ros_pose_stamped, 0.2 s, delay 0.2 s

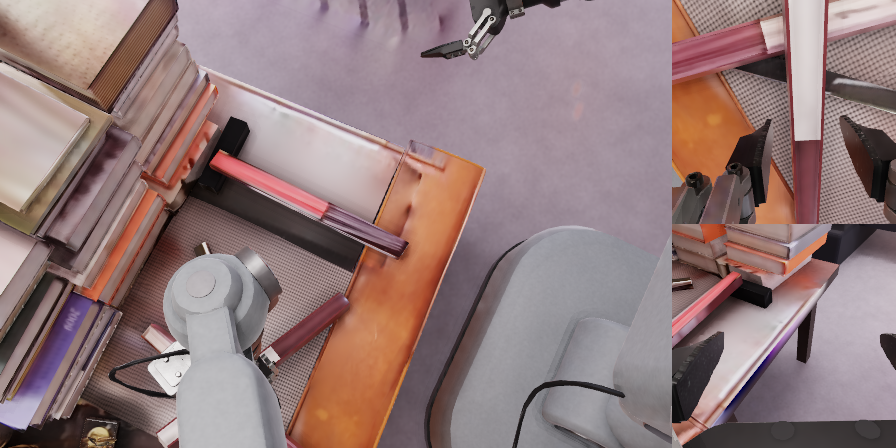R 416 -278 190, 76 52 -40, 57 -82 1, 100. L 392 241 98, -9 13 -99, 93 -35 -13, 42. Camera 289 194 965, 11 -20 -97, -88 -48 0
right_pose: {position: {x: 0.4160, y: -0.2781, z: 0.1898}, orientation: {x: -0.797, y: -0.250, z: -0.525, w: 0.161}}
right_gripper: {position: 0.1004}
left_pose: {position: {x: 0.3923, y: 0.2407, z: 0.0979}, orientation: {x: -0.820, y: -0.567, z: 0.001, w: 0.079}}
left_gripper: {position: 0.0423}

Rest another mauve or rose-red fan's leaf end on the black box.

right_pose: {position: {x: 0.4159, y: -0.2780, z: 0.1896}, orientation: {x: -0.798, y: -0.250, z: -0.525, w: 0.161}}
left_pose: {position: {x: 0.3935, y: 0.2438, z: 0.0792}, orientation: {x: -0.819, y: -0.570, z: 0.000, w: 0.075}}
left_gripper: {position: 0.0598}
